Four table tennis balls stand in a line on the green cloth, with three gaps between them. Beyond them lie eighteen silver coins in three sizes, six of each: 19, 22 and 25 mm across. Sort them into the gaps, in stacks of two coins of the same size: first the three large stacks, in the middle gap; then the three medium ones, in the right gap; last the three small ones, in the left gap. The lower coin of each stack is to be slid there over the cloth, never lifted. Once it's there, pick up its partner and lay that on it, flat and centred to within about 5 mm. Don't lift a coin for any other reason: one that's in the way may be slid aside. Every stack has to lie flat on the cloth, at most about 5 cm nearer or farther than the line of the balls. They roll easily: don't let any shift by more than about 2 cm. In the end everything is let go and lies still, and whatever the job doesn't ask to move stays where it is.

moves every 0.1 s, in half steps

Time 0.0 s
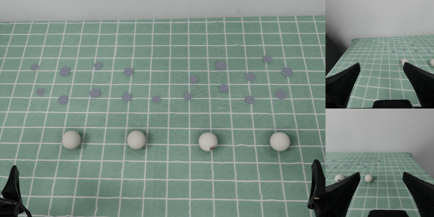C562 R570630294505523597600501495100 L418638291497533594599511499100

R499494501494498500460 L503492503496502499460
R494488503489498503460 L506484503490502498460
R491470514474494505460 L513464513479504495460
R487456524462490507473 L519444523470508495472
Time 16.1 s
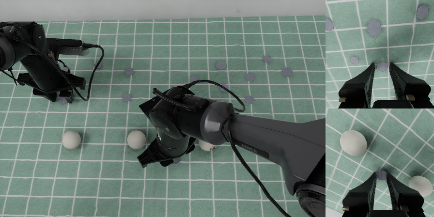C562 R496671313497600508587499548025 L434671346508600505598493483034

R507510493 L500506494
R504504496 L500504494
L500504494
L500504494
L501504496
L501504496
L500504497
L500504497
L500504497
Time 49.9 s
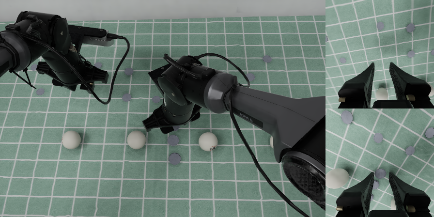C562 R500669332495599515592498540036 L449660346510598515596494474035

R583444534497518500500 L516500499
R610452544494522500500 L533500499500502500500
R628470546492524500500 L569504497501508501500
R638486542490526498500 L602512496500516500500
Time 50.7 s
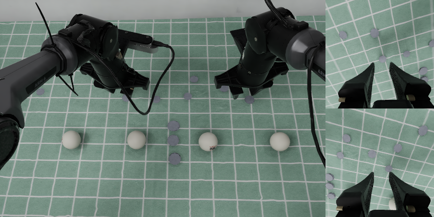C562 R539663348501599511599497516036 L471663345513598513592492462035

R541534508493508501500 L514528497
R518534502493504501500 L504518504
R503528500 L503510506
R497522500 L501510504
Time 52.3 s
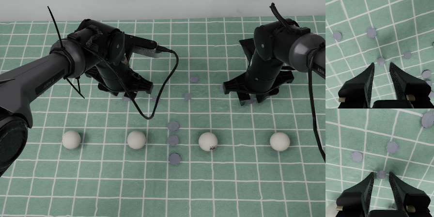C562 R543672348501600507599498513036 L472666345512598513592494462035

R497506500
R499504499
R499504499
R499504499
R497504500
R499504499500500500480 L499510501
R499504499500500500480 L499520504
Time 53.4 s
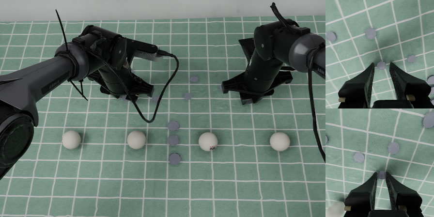C562 R542672348499600508599500512021 L472670346512598514592494462035

R504504499499500499505 L497512497
R504504499 L497508497
R503504497 L497508497
R503504497 L496508496
R504504499 L496508496
R504504499 L497508497
R504504499 L497508497
R503504497 L497508497
R502502490 L497506497
R499498484499498499500 L497506497
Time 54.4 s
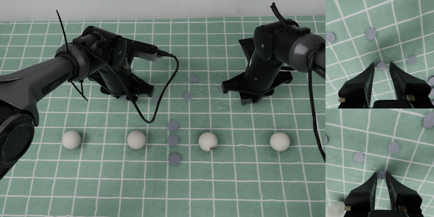C562 R542672348499600508599500512021 L472671346512598514592494462035

R492498466499496499500 L497506497
R488498447499494499500 L497506497
R483498428497492497500 L497506497
R477502419497490497500 L497506497
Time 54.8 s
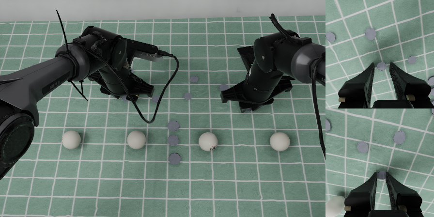C562 R541672342499600509599500515021 L472671346512598514592494462035

R477502416497490497500 L497506497
R480498416497490497500 L497508497
R486498414496490496500 L497508497
R487498412496490496500 L497506497
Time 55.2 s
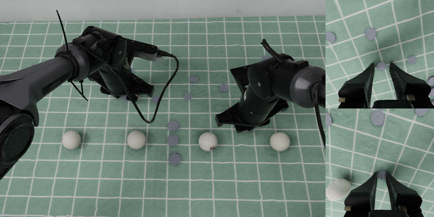C562 R537672329498600509598500521021 L472671346512598514592494462035

R493496418497492497500 L497506497
R494500428497492497500 L499506496
R498498438497492497500 L499506496
R499500448497494497500 L497506497
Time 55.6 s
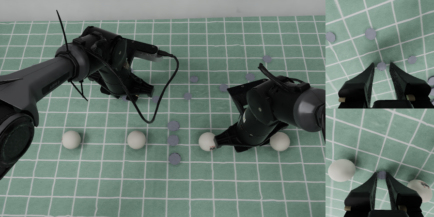C562 R535672320498600509597500524021 L472671346512598514592494462035

R502500453497494497500 L497506497
R503498460 L497506497
R505496465 L499506496
R505496468 L497506497
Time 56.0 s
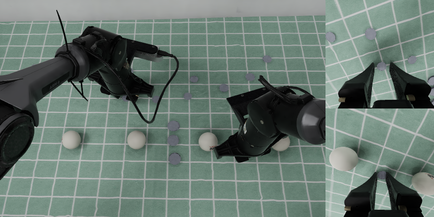C562 R535672314498600509596500526021 L472671346512598514592494462035

R505496473497496497500 L497506497
R506496475 L497506497
R505494473 L499508496
R505494476 L497506497
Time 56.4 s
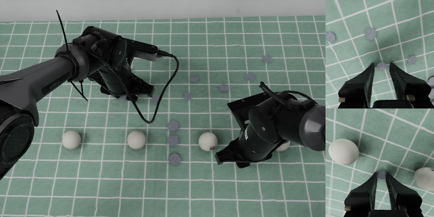C562 R535672312498600508596500527021 L472671346512598514592494462035

R505494482 L497506497
R503494489 L497506497
R503494492 L499506496
R504494490 L497506497
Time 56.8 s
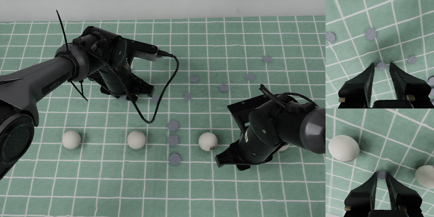C562 R535672311498600508596500527021 L472671346512598514592494462035

R500500500500500500500 L497506497
R500500500 L497506497
L499506496
L497506497
L497506497
L497506497
L499506496
L499506496
L497506497
L497506497
L497506497
L497506497
R500500500499500499514 L497506497500500500479
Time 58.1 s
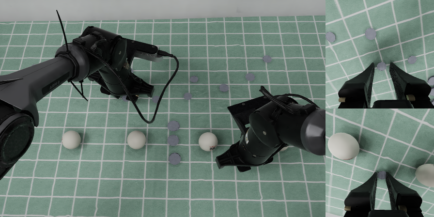C562 R535672310498600508596500528021 L472671346512598514592494462035

R500500500499500499512 L499506496497500500479
R500500500500500500506 L497506494497500500490
L496506496497500500494
L496506496497500500494
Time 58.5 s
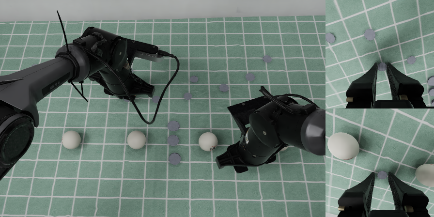C562 R535672310498600508596500528033 L473671346513598515592494461021

L496506496497500500494
R500486503 L496506496497498500504
R500474503500500497500 L496506496
R509452533501504499500 L496506496
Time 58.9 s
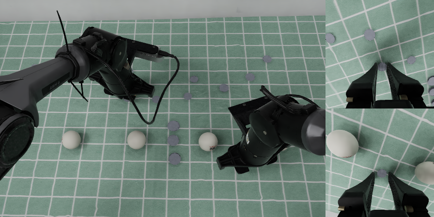C562 R535672309499600507596499527033 L473671346513598515592494461021

R516434565506506500500 L496506496
R528434612508510503500 L496494496
R542442641508514503500 L496482496
R551460659508516503500 L513458485496502501500
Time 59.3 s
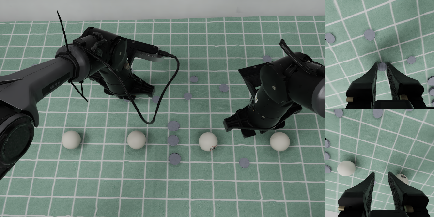C562 R539662324499600510598499521033 L473671346513598515592494461021

R553474661507516502500 L530436474499506501500
R554486662507516502500 L569424453500512500500
R554492662506516503500 L608416439503518497500
R551502654506516503500 L633428427506522497500
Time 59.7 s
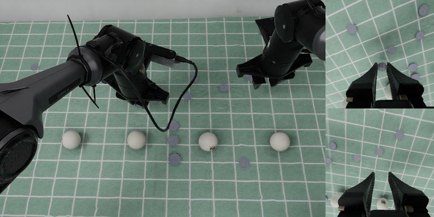C562 R550660355501599514599498510033 L483664337512599510589494454021

R550508644506514503500 L640438420506522497500
R541518617504512501500 L640450417506522497500
R534522595504510501500 L637458417503522497500
R520524561503506503500 L637470417503522497500
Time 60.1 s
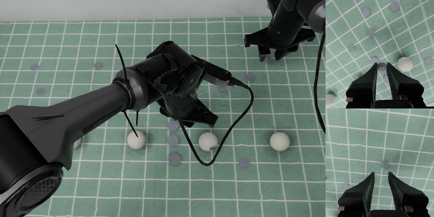C562 R556664372502599515600498503033 L504659325514598511582494443021

R512520536 L637482414501522499500
R505510520 L628490420501522499500
R503498514 L621494424501520499500
R501492513 L597500439501516499500
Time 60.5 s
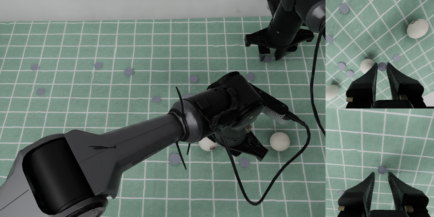C562 R558668375502599514600498502033 L528661310516598508572494431021

R501490510 L579504452503512500500
R501492510 L549504470503508500500
R501492510 L528502486
R503492509 L513492496
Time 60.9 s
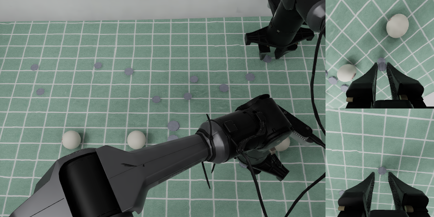C562 R558667376501599515600499502033 L535665304515599507568495427021

R503496506 L508484503
L508478503
L507478502
L507478502
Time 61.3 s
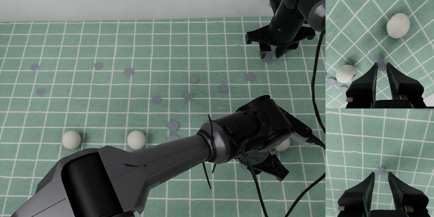C562 R558667376501599515600499502033 L535666305515599507569495427021

L507478502
L506480500
L503486500
L501490499
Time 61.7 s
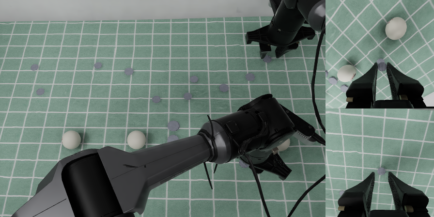C562 R558667377501599515600499502033 L536665305515599508569495428021

L501492501
L501492501
L501492501
L500494500
hold
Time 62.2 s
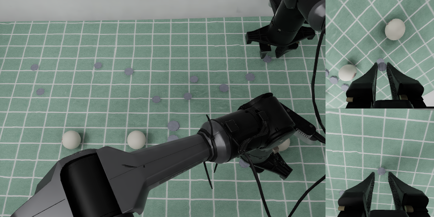C562 R558667377501599515600499502033 L536663305516598508569495428021

hold
hold
L499504499
L499504499
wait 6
R500510500 L497514503
R500518500 L496524504
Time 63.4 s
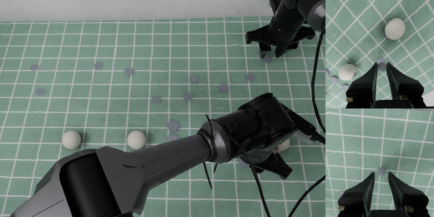C562 R558667377501599516600499502033 L536663305516598508569495428021

R500526500 L496532504
R500532497 L500536506
R499532493 L503530509
R500526492 L503526509
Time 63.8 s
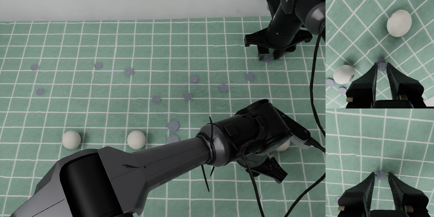C562 R558671378500599517600499502033 L535668304515599508569495428021

R500518492 L503520509
R500510492 L503516509
R500508492 L503512509
R500508492 L503510509
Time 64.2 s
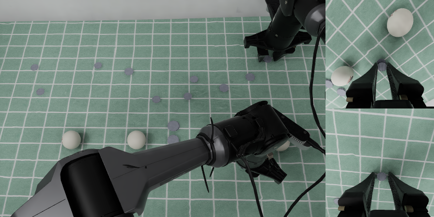C562 R558672378500599517600499502033 L535668304515599508569495428021

R500506492 L503510509
R499506493 L503510509
R500506494 L503508506
R500506494 L503504503
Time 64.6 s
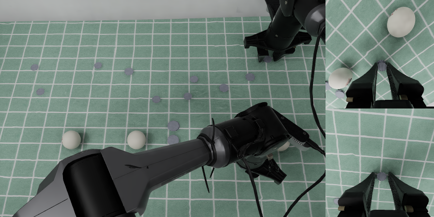C562 R558672378500599517600499502033 L535670304515599508569495427021

R500504494
R500504494
R500504494
R500504494
R500504494
R500504494
R499504496
R500504497
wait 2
L500498503
L501498507
L500498506
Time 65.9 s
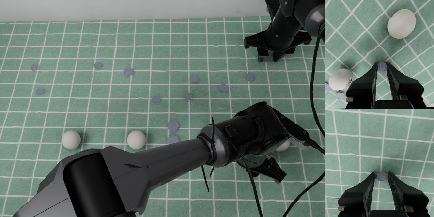C562 R558672378500599517600499502033 L535670305516598508569495428021

L501498504
hold
hold
hold
hold
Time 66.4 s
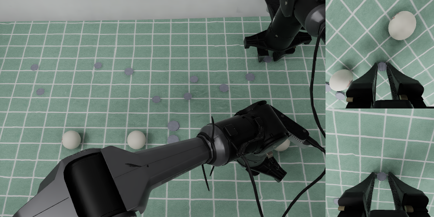C562 R558672378500599517600499502033 L536670305516598508569495428021

hold
hold
hold
hold
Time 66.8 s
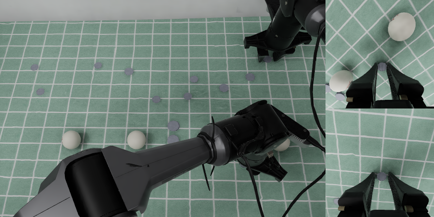C562 R558672378500599517600499502033 L536670306516598508569495428021

R500502500499500499483 L500498500500500500514
R499502499499500499483 L500498500500500500510
R503500500500500497492
R506500500500500497495
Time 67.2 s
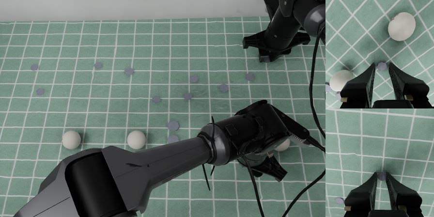C562 R557672377500599517600500502021 L536670306516598508569495428031

R504500501500500497495
R504502501500500497495
R504500501500500497505
R503500500
R503500500
R504500501
R504500501
R503500500
R504502501
R504502501
R503500500 L500484500
R503500500 L499474501
R504498501 L489460511500498500500
